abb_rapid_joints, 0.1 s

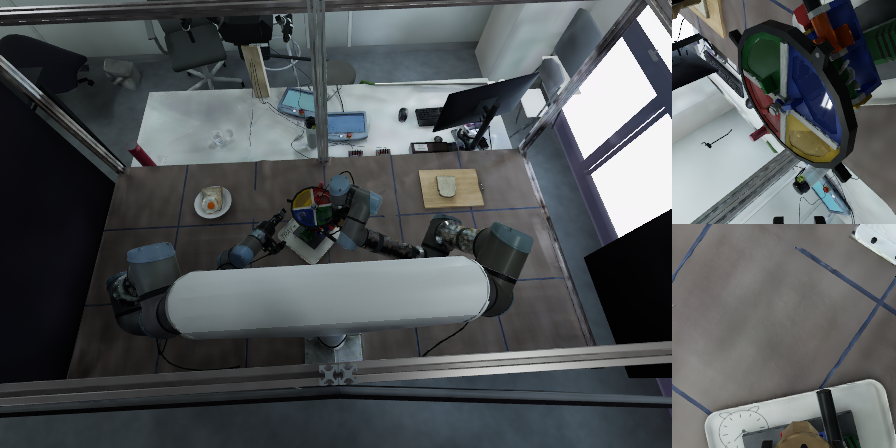R joints 38 -34 108 -128 115 -155, 432 -66 320, 0 -3 -100, -56 83 -2, 42. L joints -25 -99 -126 -135 -61 84, 471 185 362, 79 -42 -45, -7 66 -75, 22. Camera -192 -6 1651, 42 -3 -91, -7 -100 0
T_ROB_R: MoveAbsJ [38.1,-34.5,108.3,-127.8,114.5,-154.6], vmax, fine, tool0;
T_ROB_R: g_MoveTo 42.5;
T_ROB_L: MoveAbsJ [-25.0,-98.6,-126.4,-135.0,-61.5,84.2], vmax, fine, tool0;
T_ROB_L: g_MoveTo 22.0;

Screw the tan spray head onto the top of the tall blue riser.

T_ROB_R: MoveAbsJ [39.1,-31.5,104.2,-126.9,115.1,-155.8], vmax, fine, tool0;
T_ROB_R: g_MoveTo 3.2;
T_ROB_L: MoveAbsJ [-24.4,-96.5,-126.7,-138.6,-61.1,83.7], vmax, fine, tool0;
T_ROB_L: g_MoveTo 21.5;
